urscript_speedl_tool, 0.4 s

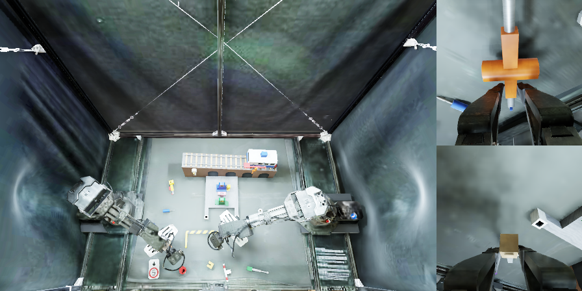R 109 1142 160, 37 91 20, -55 4 83, 20. L -261 1188 119, -19 96 19, -72 -1 -69, 14. Camera 1228, 0 90 44, 100 0 0

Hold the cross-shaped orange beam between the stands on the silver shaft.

speedl(in_tool([0.051, 0.023, -0.036, -0.40, -0.15, -0.56]), a=5) # right
rq_move(230) # right
speedl(in_tool([0.000, 0.000, 0.000, 0.00, 0.00, 0.00]), a=5) # left
rq_move(255) # left
